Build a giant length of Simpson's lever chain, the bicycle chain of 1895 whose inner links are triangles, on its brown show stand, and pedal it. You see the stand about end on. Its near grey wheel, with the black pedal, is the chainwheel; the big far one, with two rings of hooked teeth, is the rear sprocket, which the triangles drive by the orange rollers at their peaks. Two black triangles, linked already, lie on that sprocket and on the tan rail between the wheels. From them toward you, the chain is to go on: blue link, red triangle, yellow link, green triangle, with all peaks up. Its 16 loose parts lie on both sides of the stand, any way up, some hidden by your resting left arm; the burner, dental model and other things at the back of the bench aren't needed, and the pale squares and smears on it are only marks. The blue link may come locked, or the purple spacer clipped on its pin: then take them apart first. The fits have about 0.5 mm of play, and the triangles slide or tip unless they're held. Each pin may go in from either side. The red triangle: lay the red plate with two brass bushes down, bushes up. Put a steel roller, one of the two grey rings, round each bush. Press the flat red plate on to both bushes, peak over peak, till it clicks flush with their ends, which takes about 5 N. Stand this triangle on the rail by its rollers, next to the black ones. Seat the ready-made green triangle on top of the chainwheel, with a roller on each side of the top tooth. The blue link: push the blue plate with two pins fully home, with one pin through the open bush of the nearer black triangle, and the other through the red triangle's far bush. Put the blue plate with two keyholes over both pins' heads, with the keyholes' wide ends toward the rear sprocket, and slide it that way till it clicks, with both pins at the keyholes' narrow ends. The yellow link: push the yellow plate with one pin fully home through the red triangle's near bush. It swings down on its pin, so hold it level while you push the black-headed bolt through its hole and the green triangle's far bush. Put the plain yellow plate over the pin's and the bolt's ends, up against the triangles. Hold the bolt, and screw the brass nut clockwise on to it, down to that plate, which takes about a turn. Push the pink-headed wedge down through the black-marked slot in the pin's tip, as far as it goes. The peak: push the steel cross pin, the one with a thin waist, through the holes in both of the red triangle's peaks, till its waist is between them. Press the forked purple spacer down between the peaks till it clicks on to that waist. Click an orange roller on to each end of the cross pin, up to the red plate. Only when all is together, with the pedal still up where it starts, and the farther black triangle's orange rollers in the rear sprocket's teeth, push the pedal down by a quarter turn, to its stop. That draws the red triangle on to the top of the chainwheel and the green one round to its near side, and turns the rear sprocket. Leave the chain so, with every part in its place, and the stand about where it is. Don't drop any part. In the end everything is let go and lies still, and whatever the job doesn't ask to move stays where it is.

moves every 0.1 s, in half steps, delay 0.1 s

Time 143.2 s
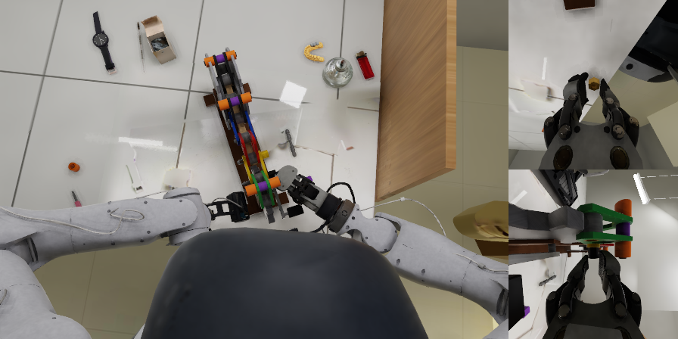C577 R511718297416502554499400503018e616666231 L469752270505600501524500403020e391665254

L496472502504494468500
L500478504506494458500
L503474510509492452500
L515466517509490446500
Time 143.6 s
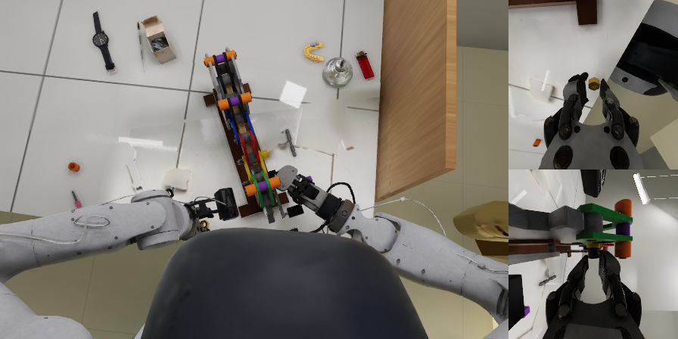C577 R511718297416502554499400503018e616666231 L470747272534594506527496404020e381657246

L521460525509490444500
L523460527509490444500
L524458531509490444500
L526458534509492444500
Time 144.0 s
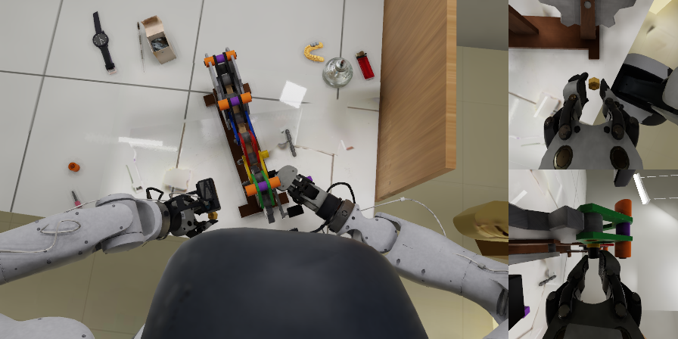C577 R511718297416502554499400503018e616666231 L477737277570570515531490405020e374651238

L528456536509492444500
L530458534509490444500
L534456532509490444500
L534456532509492444500
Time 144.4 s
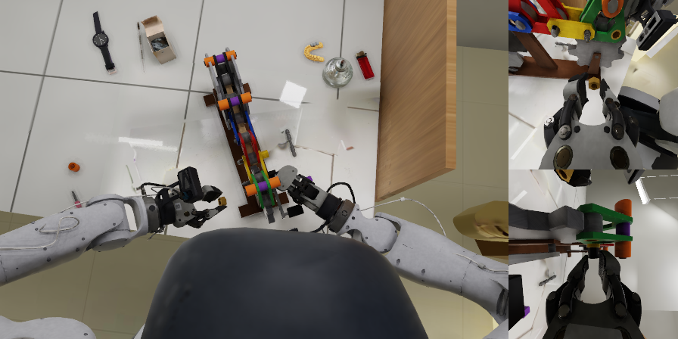C577 R511718297416502554499400503018e616666231 L484726284591534525531484406020e375654237

L530462530509494450500
L529470526506494458500
L519480517504496472500e524544497
L513488511503498482500e516532493
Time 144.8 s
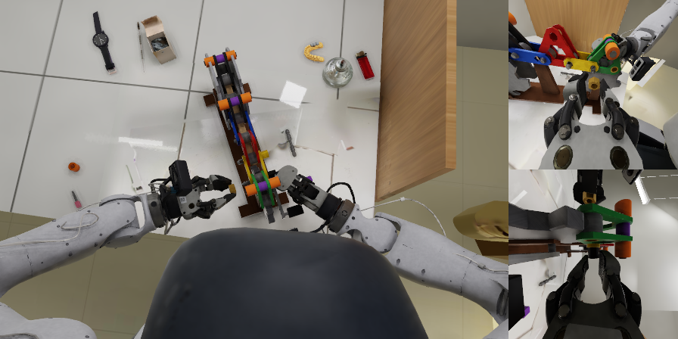C577 R511718297416502554499400503018e616666231 L490719289596504529529480406020e380663238

L504496508502498492500
hold
hold
hold
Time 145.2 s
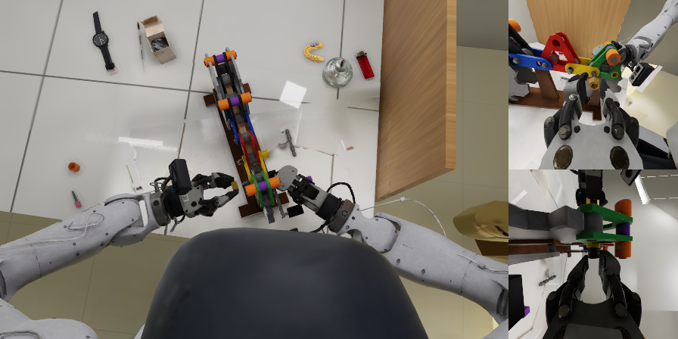C577 R511718297416502554499400503018e616666231 L490718290596500530529480406020e382666237

hold
L508500500500498500500
L514502501
L514500501500498500500
L510500503
L510498503
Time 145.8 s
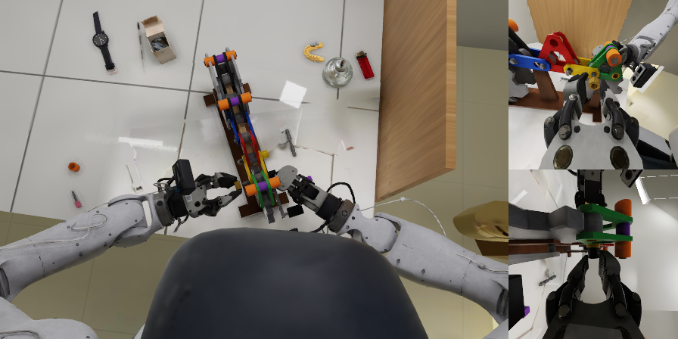C577 R511718297416502554499400503018e616666231 L493719290595501531530480407020e382667237

L510498503
L508498504
L506498504
L506498504
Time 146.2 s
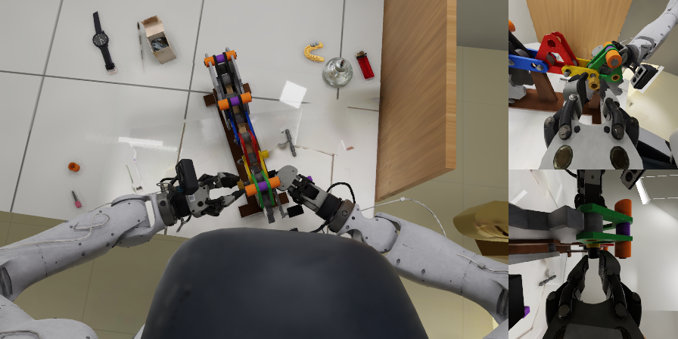C577 R511718297416502554499400503018e616666231 L494719291595501531530480407020e383668238

L506498504
L504498502
L504496502
L504496502
L504496502
L504496502
L504496502
L504496502
L502496502
L502496502
L504496502
L504496502
L502496502
L498496502
L494496502500498500500
L498496504
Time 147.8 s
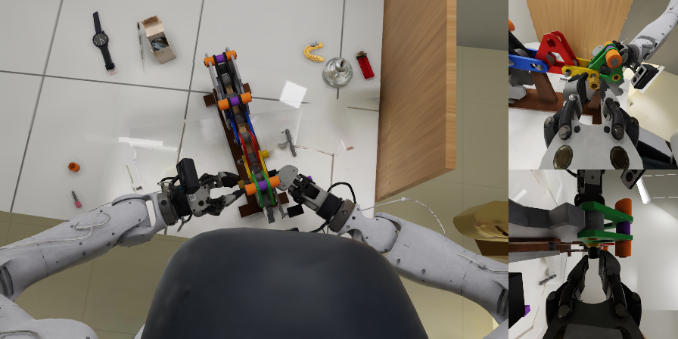C577 R511718298416503555499400503018e616666231 L494719291595501531531480407020e383668238

L502498502
L504502502
L504500502
hold
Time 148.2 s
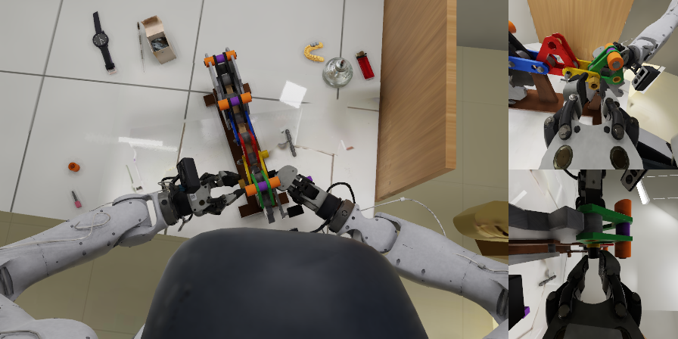C577 R511718297416502554499400503018e616666231 L495718291595501532531480407020e383668238

hold
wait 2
L502502500500498500500
L502502500500494500500
L502502500510496503500
